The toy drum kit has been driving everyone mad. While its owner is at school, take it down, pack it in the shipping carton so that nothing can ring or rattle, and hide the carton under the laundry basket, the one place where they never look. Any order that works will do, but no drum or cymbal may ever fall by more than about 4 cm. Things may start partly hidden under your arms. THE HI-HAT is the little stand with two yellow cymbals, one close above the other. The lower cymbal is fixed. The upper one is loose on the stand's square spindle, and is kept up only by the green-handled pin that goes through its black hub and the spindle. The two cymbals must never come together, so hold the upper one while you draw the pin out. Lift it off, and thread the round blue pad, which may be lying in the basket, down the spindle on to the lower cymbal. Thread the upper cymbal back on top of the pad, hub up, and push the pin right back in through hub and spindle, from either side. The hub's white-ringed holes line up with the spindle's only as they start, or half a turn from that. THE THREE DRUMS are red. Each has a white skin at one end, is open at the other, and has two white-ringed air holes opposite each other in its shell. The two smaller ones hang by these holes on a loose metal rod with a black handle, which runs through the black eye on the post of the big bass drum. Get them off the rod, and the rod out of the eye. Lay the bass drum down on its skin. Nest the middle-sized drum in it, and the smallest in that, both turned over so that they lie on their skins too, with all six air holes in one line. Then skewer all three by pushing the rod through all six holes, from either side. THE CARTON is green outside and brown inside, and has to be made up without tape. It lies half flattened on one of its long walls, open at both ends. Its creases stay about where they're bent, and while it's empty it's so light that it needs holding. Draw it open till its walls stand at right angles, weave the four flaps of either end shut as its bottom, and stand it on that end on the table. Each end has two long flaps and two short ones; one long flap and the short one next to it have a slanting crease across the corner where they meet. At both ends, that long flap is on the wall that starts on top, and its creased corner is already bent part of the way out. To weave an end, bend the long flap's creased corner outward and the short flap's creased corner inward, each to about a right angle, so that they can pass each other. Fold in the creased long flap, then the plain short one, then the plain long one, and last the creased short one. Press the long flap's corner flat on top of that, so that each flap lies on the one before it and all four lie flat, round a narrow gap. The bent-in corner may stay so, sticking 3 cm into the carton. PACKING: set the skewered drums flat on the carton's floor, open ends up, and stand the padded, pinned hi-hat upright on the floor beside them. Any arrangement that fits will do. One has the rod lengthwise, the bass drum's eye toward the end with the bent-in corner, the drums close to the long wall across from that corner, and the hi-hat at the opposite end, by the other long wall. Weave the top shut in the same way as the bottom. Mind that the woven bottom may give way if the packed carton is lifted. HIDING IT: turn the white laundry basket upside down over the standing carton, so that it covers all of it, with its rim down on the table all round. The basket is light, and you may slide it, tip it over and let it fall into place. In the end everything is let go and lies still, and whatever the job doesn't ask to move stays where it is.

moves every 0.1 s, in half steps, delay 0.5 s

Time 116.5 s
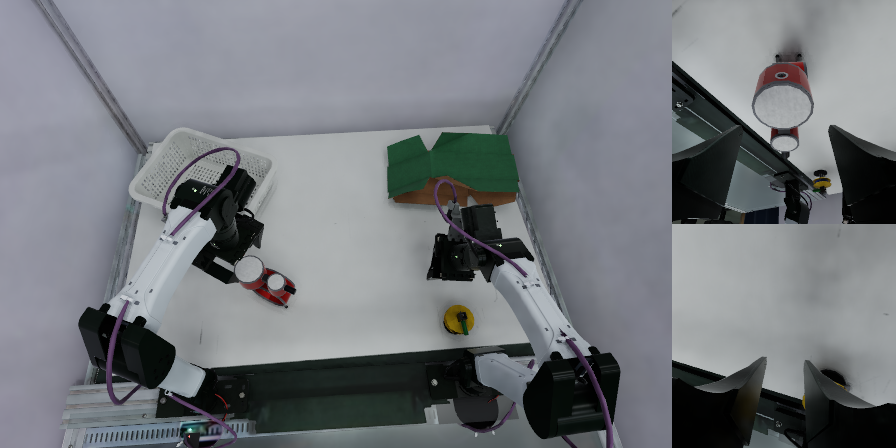C562 R560719332473589536596528504041 L450699330485599507543500590091

R435456557527498538508 L501528512508500499500
R430448555529494542508 L503522514510500497500
R427438557531492546508 L504514520512502497500
R420426554534488551513 L505512516512502497500
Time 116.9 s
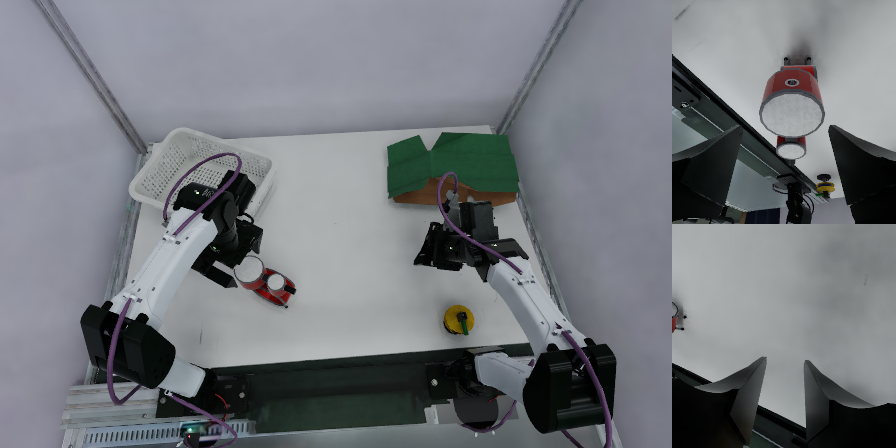C562 R553717340461580546591541506042 L449702328484599503542504590091

R414416550536484555508 L503504514510502497500
R415408538538478555513 L503496514510502497500
R418402528538474555508 L503492514510502497500
R423398514538470555513 L503490512510502497500
